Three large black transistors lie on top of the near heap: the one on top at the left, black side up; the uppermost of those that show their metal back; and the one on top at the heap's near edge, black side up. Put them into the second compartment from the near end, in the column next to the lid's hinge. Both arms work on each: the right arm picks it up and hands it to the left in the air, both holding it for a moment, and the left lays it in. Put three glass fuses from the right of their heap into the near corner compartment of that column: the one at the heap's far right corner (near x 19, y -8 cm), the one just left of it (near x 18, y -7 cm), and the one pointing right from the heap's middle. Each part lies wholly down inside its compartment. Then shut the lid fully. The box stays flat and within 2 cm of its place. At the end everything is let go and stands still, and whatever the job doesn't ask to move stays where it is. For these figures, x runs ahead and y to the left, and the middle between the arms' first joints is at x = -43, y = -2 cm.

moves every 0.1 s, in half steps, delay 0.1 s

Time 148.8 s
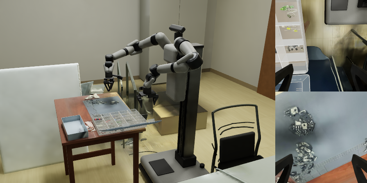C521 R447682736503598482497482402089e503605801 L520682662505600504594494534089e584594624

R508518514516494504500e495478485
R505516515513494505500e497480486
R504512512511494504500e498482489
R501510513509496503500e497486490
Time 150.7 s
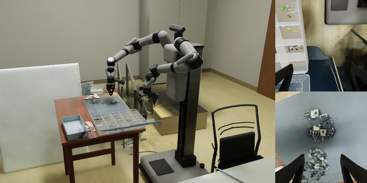C521 R450693743500600500505500400046e501600796 L520682662505600504594494534089e584594624

R497528497500500500486
R499530497
R501526498
R498518499
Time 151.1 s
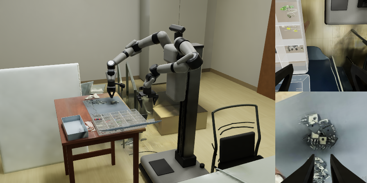C521 R450699742500600501505501400023e501604794 L520682662505600504594494534089e584594624

R496514499
R496512499
R498512499
R496510499
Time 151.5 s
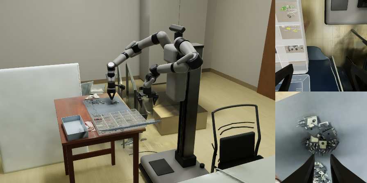C521 R450702742500600501505501400023e500606794 L520682662505600504594494534089e584594624

R496510499
R496510499
R498506499
hold
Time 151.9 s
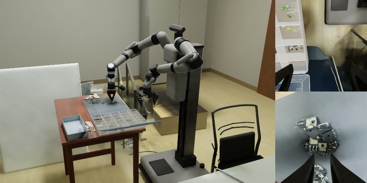C521 R450704742500600501505501400023e500607793 L520682662505600504594494534089e584594624

hold
hold
R496508500
R496516500500504500500
R499520502
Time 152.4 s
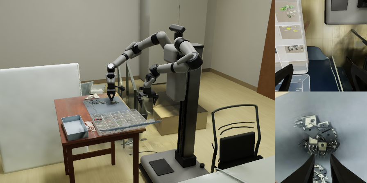C521 R449704742500600501504501400023e500608793 L520682662505600504594494534089e584594624

R503512499
R500508500
R498508499
R498512499
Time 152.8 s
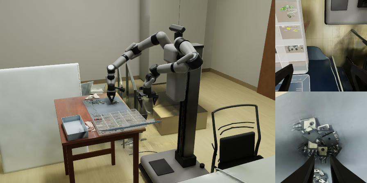C521 R450707742500600501503501400023e500609792 L520682662505600504594494534089e584594624

R500510500
R498508499
R497508501
R500506500
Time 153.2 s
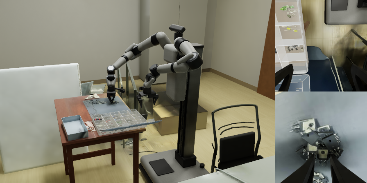C521 R449709742500600501503501400023e500611792 L520682662505600504594494534089e584594624

R500504500
R500502500500502500495
R500502500500502500495
R500502500500500500490
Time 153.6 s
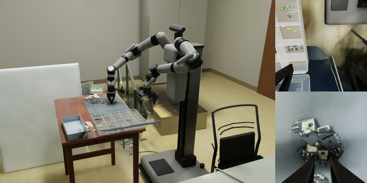C521 R449709742500600501503501400020e500611792 L520682662505600504594494534089e584594624

R501502503500500500490
R502500501500500500492
R502500501500500500493
R503502499500500500495
